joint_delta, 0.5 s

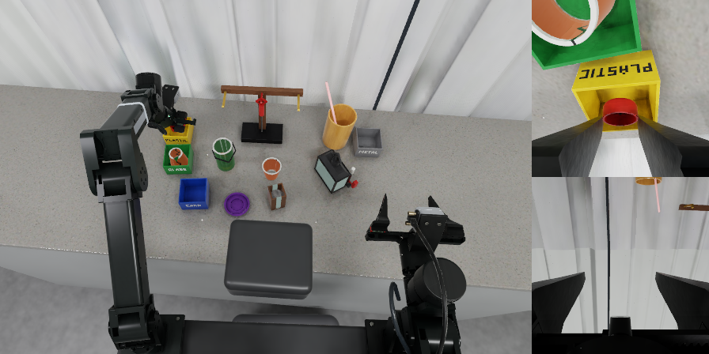R joints -1 2 2 -2 1 0, 246 -259 302, 100 -5 -8, 5 100 -4, 84. L joints 7 151 120 -34 7 16, 584 302 69, 40 -8 -91, 17 98 -1, 33. Camera -17 17 920, 45 1 -89, 2 -100 0

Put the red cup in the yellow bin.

L502521502528497501494
